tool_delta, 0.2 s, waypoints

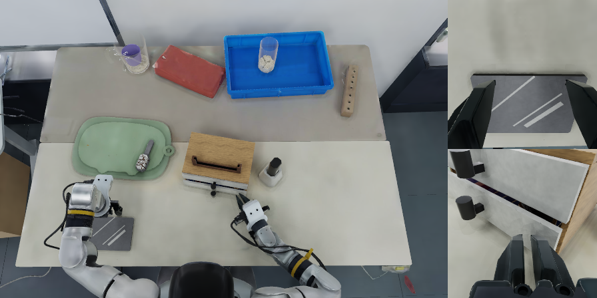R 39 1051 239, -49 28 83, 86 0 51, 6. L -351 1043 197, 0 100 0, 100 0 -3, 59. Camera 1085, -1 94 35, 100 1 0

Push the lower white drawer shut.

R508508505498502500499 L500500500500500500501
